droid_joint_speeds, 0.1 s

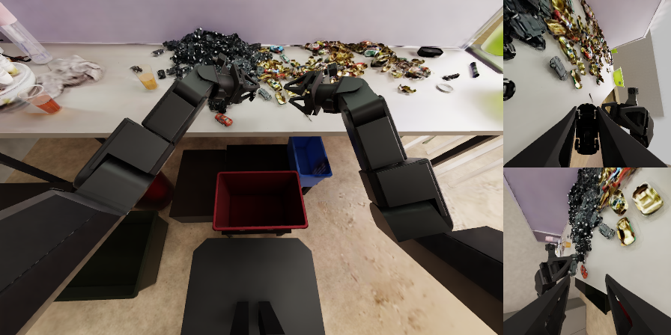R joints -31 20 20 -93 -88 -31 50, 657 -101 106, 56 74 -37, 4 -47 -88, 54. L joints 43 -16 -37 75 95 16 -46, 694 10 95, 41 -84 -36, -17 -46 87, 29. Torso joints 124. Base. Camera 217 27 424, 49 -2 -87, 0 -100 2

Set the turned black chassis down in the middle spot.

[-0.33, 0.22, 0.42, 0.04, 0.31, -0.06, 0.26, 0.45, 0.25, -0.08, -0.35, 0.00, -0.33, 0.00, -0.25, 0.74, 0.000, 0.000, 0.000, 0.00]
